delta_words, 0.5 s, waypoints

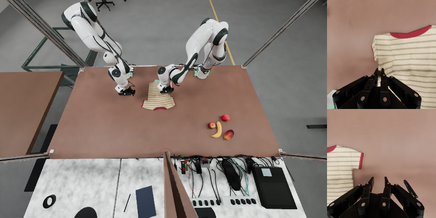R -361 917 509, 0 100 0, -100 0 -3, 38. L 67 915 532, 23 97 -1, -97 23 3, 12. Camera 1040, 0 94 35, 100 0 0

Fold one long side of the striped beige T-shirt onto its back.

R right 0 tipaway 0 close 1 L left 60 down 28 near 9 tipright 11 close 12
